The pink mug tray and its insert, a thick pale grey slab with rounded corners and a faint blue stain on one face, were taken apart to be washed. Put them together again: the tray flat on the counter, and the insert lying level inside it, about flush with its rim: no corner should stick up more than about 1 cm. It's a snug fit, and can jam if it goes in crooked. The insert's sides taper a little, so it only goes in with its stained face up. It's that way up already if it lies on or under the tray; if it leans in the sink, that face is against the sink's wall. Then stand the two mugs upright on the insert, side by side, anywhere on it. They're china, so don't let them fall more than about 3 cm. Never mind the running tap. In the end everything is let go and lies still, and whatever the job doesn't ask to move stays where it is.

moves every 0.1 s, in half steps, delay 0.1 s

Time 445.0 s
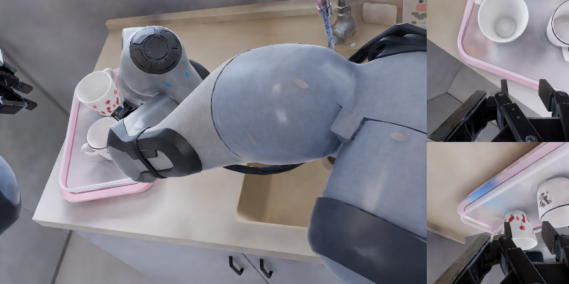C555 R408672389452578540435499424042e518585291 L350662398519596521535514407042e403575287

R527488479501496504500
R527488479501496504500e531466500
R522490480501496504500e528470502
R518490481502494502500
R514490482
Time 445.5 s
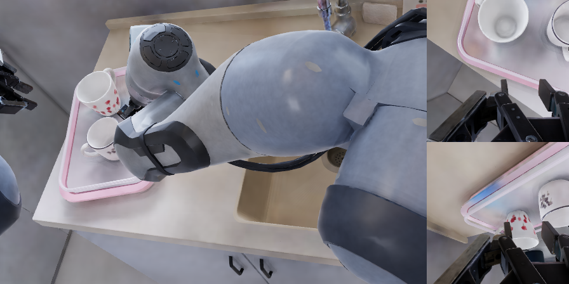C555 R411672389451577540435497424042e520582291 L350662398519596521535514407042e403575287

R510490482
R508492481
R508492483
R509494486
R508494491
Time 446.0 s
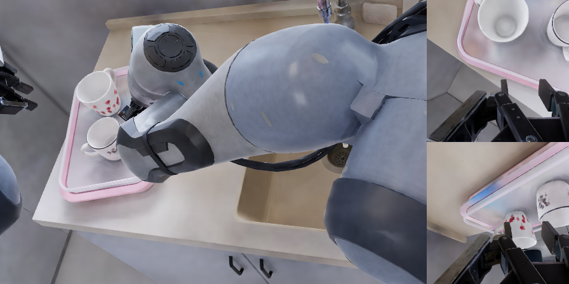C555 R411671387450577539436497424042e521581292 L350663398519596521535514407042e403575287

R507496497
hold
hold
R497502504
R495502503
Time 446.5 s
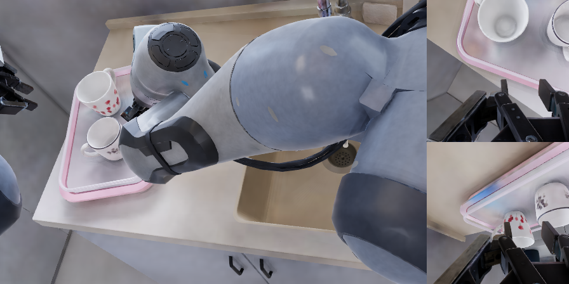C555 R413670386450577539437498423042e523579291 L349662399519596521534514407042e403575287

R496502501
R495502503
R495502503
R495502503
R495502503
R495502503
R495502503
R495502503
R495502503
R495502503
R495502503
R495502503
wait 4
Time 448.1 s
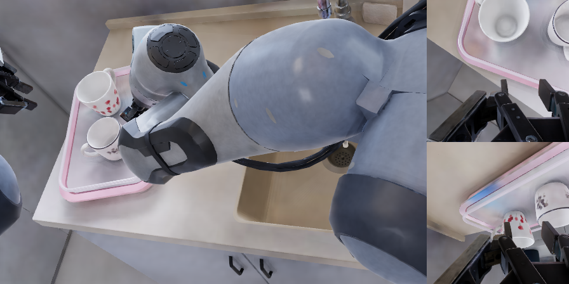C555 R412671387449577539437498422042e522580291 L349662399519596521534514407042e403575287

hold
hold
hold
hold
hold
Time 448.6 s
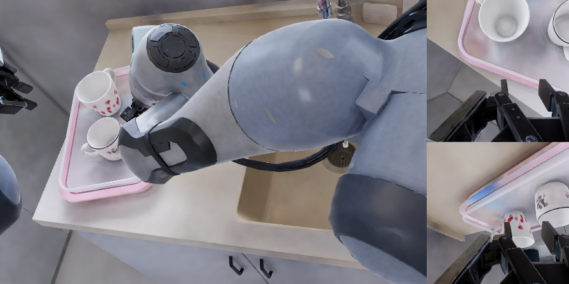C555 R412670387449577539437498422042e522580291 L349662399519596521534514407042e403575287

hold
hold
hold
hold
hold
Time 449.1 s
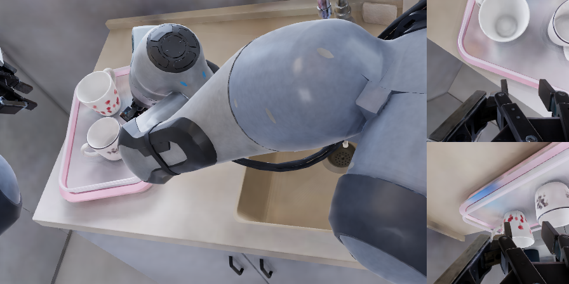C555 R412670387449577539437498422042e522580291 L349662399519596521534514407042e403575287

hold
hold
hold
hold
hold
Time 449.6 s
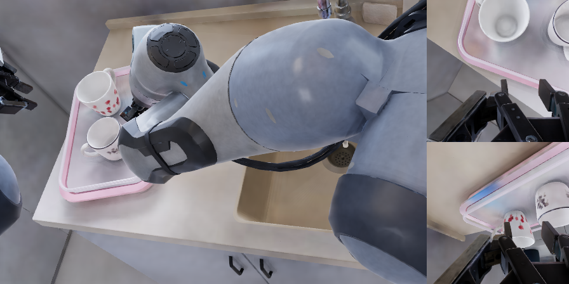C555 R412670387449577540437498423042e522580292 L349662399519596521534514407042e403575287

done
